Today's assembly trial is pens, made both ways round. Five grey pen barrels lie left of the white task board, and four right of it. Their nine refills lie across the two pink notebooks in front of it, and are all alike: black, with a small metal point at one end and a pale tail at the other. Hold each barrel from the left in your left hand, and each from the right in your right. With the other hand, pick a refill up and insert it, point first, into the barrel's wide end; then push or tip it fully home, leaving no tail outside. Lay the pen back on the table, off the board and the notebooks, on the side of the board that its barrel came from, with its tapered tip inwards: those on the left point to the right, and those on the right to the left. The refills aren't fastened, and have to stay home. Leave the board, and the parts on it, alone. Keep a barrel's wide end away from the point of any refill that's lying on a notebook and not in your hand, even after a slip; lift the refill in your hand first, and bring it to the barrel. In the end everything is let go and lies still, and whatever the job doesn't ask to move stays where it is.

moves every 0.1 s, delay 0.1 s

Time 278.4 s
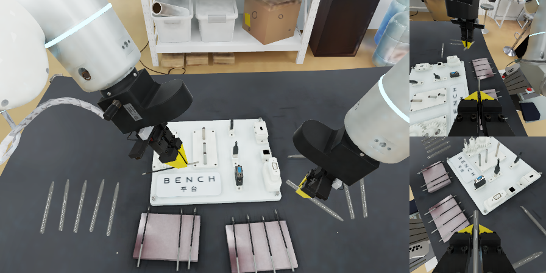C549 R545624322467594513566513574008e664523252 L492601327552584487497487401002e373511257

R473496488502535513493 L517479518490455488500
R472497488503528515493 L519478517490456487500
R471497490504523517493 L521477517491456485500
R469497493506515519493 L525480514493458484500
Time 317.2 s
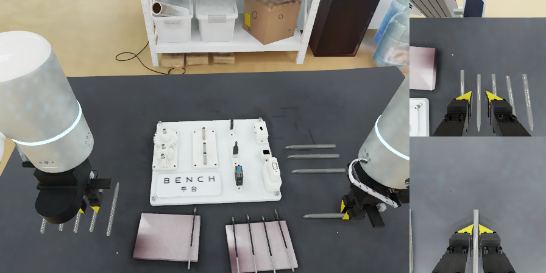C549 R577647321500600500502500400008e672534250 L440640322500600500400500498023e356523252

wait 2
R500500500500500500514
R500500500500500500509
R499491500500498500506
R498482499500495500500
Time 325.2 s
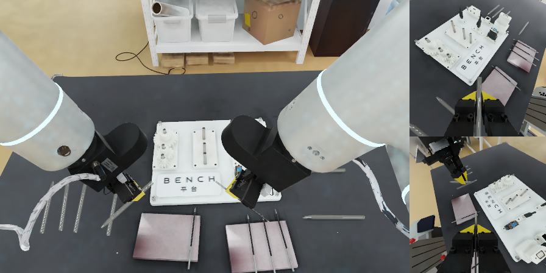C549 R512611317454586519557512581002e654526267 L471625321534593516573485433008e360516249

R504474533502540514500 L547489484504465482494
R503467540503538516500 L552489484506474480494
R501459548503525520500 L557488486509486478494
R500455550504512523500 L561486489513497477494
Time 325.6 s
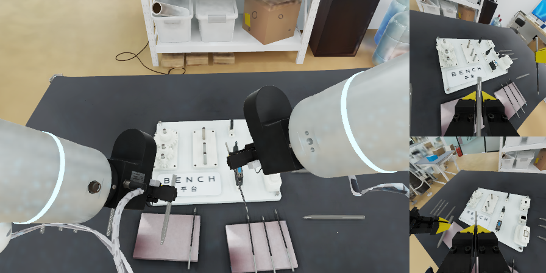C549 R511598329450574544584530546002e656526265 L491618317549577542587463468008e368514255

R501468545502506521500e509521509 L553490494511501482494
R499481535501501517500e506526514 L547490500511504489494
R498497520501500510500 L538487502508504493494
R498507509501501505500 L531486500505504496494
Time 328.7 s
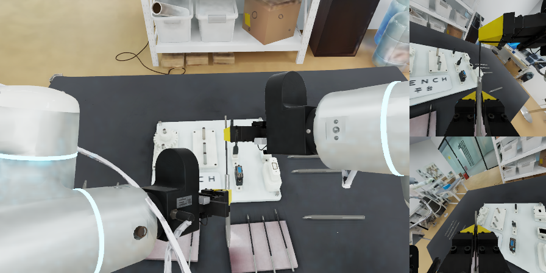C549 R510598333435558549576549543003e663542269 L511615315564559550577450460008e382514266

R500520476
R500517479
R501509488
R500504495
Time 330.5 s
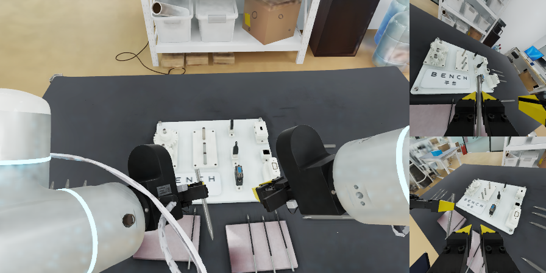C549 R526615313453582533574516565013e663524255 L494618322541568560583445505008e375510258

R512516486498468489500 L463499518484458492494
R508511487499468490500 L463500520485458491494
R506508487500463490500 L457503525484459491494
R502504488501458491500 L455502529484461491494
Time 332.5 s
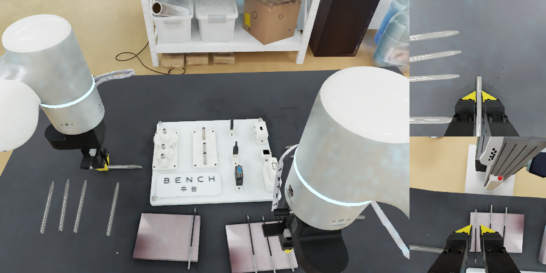C549 R541637300500600500401500489013e653524266 L438647353500600500498500600008e368525266

hold
hold
hold
hold
hold
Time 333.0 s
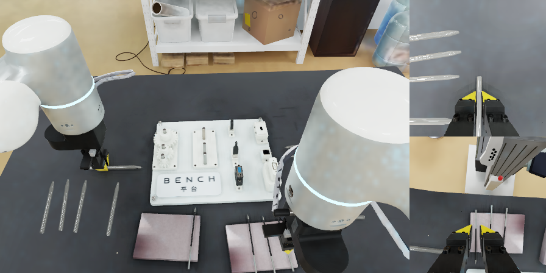C549 R542637300500600500401500489013e653524266 L438648353500600500498500600008e368525266

hold
L500500500500500500517
L500499500500500500517
L500491500500502500512
L500482499500504500500
L500472496500522499500
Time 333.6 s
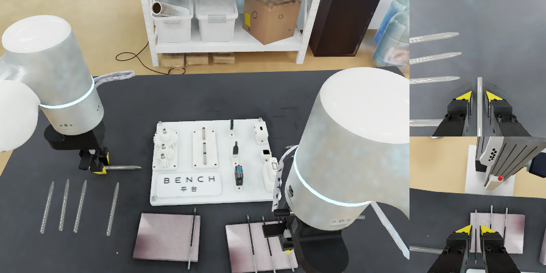C549 R542637300500600500401500489013e653524266 L437646352500600499501501600023e367523264

L501466493501539499500
L499474489501545499500
L498485487501549499500
L497494485500550500500
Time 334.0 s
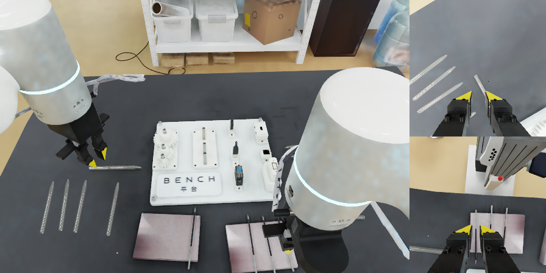C549 R542637300500600500401500489013e653524266 L437637349500600500564499577023e364520258

L496498484500549500500
L498498485500550500500
L497498486500550500500
L498497486500550500500
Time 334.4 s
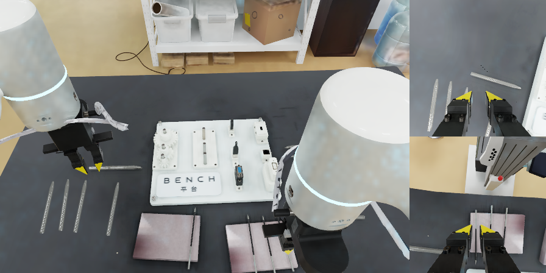C549 R542637300500600500401500489013e653524266 L435637343500600500600500509023e360520254

L497497487500550500500
L497498486500550500500
L497498487500550500500
L498498486500550500500
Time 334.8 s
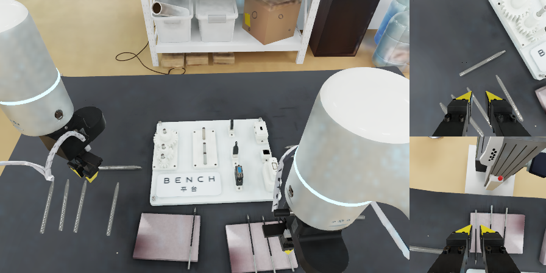C549 R542637300500600500401500489013e653524266 L434637338500600500577500437023e358520252

L499498487500550500500
L499498486500550500500
L498498486500550500500
L498498486500550500500
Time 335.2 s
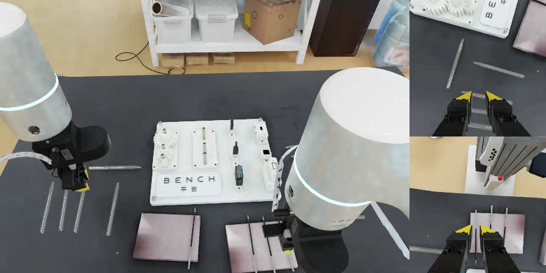C549 R542637300500600500401500489013e653524266 L432637333500600500511500401023e356521250

L498498486500550500500
L499498486500551500500
L499498486500551500500
L499499486500550500500
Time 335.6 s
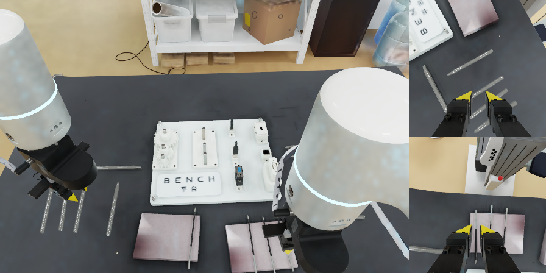C549 R542637300500600500401500489013e653524266 L431637328500600500438500422023e355521248

L499500485500550500500
L499502486500544500500
L499504488500539500500
L500506491500526500500
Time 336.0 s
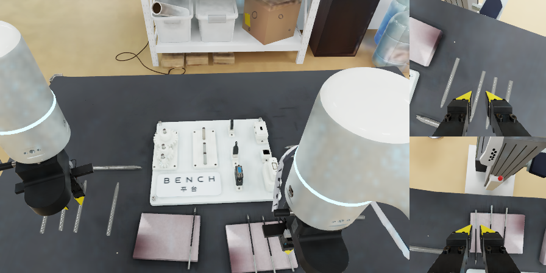C549 R542637300500600500401500489013e653524266 L430638323500600500402500479023e353521246

L501508494500513500500
L501504497500506500500
L501501498
hold
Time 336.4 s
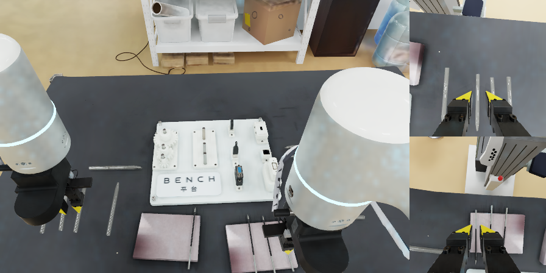C549 R542637300500600500401500489013e653524266 L430640322499600500400499490023e352521246

hold
L502499500
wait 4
R500506500 L500506499
R501512501 L500512499
R502519500 L500518498
R502522499 L499522498499499500500
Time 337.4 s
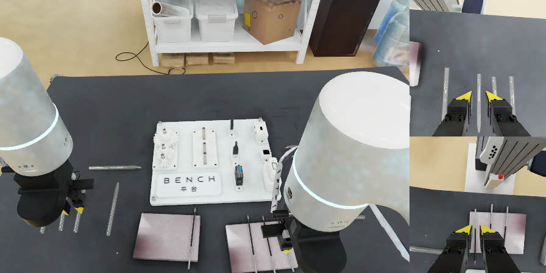C549 R541640301500600501401500489013e652525267 L431643322500600501400500491023e352523247

R502518498 L499517498
R502513497 L498512499
R501506498 L499506500
R500503499 L498503500
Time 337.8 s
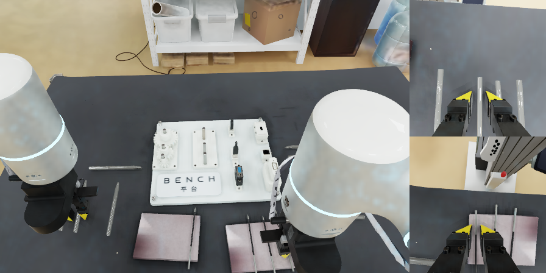C549 R542645301500600500401500489013e652527269 L431647321500600500400500491023e352525249

L498502500
L498501500
L498501500
L498501500
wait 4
R501501500500500500495 L500500500500500500478
R501501500500500500495 L500500500500500500478
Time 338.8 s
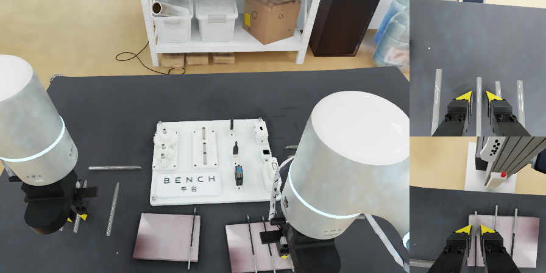C549 R542645301500600500401500489012e652527269 L431648321500600500400500490011e352525249

R501501500500500500494 L500500500500500500490
R501500499500500500495 L500500500500500500494
R501500499500500500495 L500500500500500500494
L500500500500500500494
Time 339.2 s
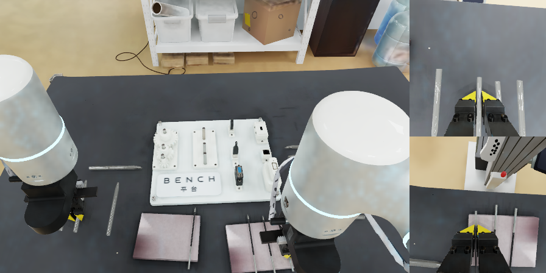C549 R541645301500600501401500489002e652527269 L431648321500600500400500490008e352525249

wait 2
R501500499500500500505
R500494500499502500500 L500494500500499500494
R500487500 L501487500500497500494
R496470506497517500500 L508473500498483500494
R491456512495531500500 L517463499497470499494
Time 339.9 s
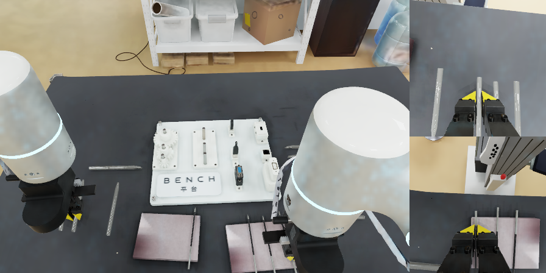C549 R544642298502600494400502502003e652525268 L431644320499600497403499477008e353523248

R484452521495541502500 L524464503497460498494
R481457523494548504500 L526472503496453498494
R484467523493550506500 L526482501495452497494
R487473523493551507500 L526489499495451496494
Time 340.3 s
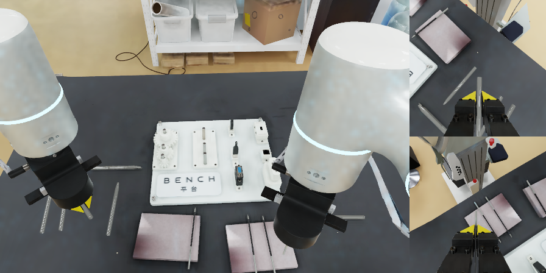C549 R538628304491598484424503565003e652521264 L441633320507600493439498421008e355520247

R489477521494551509500 L527493497495451495494
R490480521495551510500 L527494495496452494494
R493482519496551511500e507487478 L529493493497452492494
R493483517496550511500e504485478 L530492492497452491494
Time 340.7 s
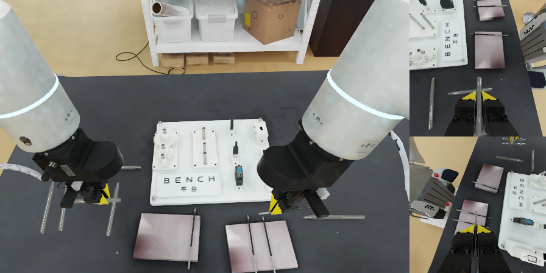C549 R532619312465594493492505600002e654518258 L452629321521598498511496401008e356518246

R494482517498548510500 L534493490497452490494
R492482517500546511500 L537492489498453489494
R492484516501541511500 L543491486500457486494
R494487516500536509500 L548490486502459484494
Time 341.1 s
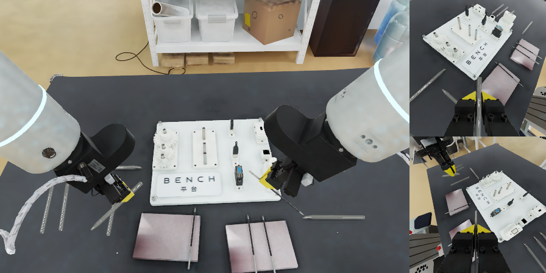C549 R526609320453586521558512581002e655514254 L467624321533593518575486435008e358516245

R492483523501534511500 L554490484504468482494
R488475531503534513500 L560489484507476481494
R483466542502526518500 L565488486509487478494
R476455549503517523500 L570485489513498477494
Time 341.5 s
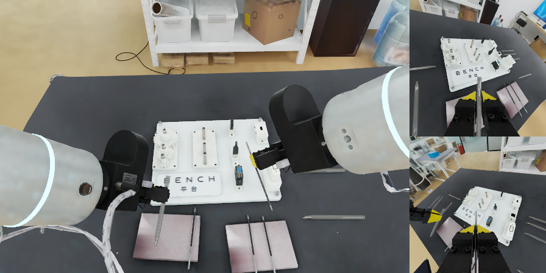C549 R520599329451576543584528546002e653515256 L489618317548577542587463468008e365515253

R477463545503508522500 L560490495511502482494
R478475536503500519500 L554488499511505488494
R485494522501499512500 L541487501508504493494
R491505511501500506500 L532487499505504497494
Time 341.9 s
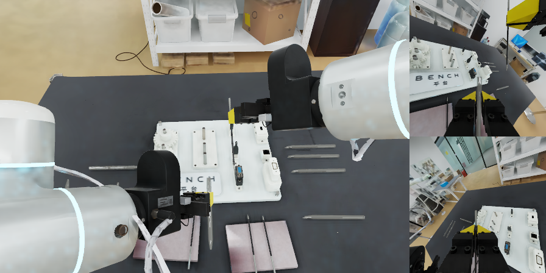C549 R511590341436560548577548542003e654524265 L507616315562560550579451462008e376516265

R494503501 L517493499502502498494
R497498500 L508497499
R499496502 L503498499
R498496501 L502499499
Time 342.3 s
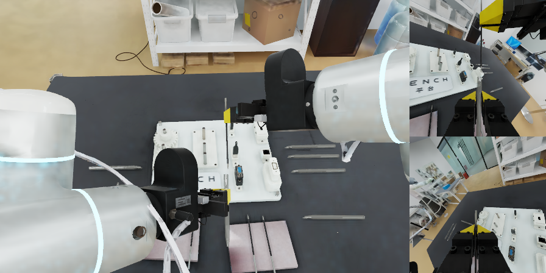C549 R510591341435559548576549543003e655530269 L511615315563559550577450460008e378516267

R498497501
R498497500
R499498500
hold
hold
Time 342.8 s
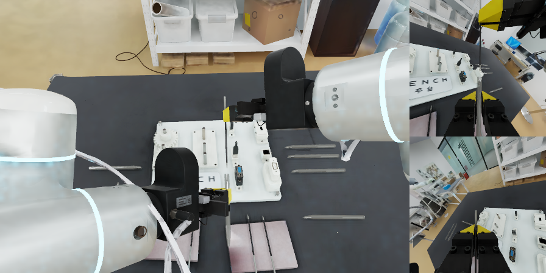C549 R510591342435558548576549543003e655530269 L511614315564558550577450460008e378516267

hold
R500502497
R499504494
R499505493
R499505492
R500504494
